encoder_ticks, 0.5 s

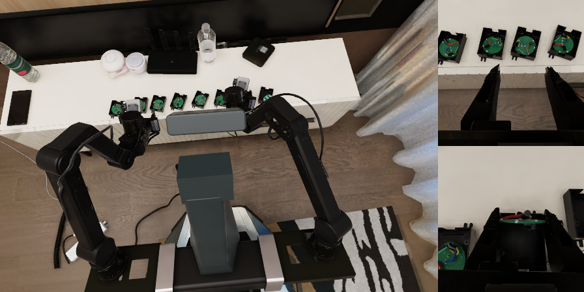R joints 31 130 -79 -44 -49 17, 525 -155 195, 83 -29 -48, -33 -94 0, 42. L joints -25 101 -34 -61 25 -3, 427 213 262, 82 0 -57, 0 -100 0, 50. Camera 33 -22 1073, 30 -1 -95, -9 -100 -1
2400,3533,1154,1553,1496,2237,42,1764,3200,1665,1357,2330,2016,50

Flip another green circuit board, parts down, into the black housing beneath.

2394,3552,1151,1539,1502,2233,37,1764,3200,1665,1357,2330,2016,49
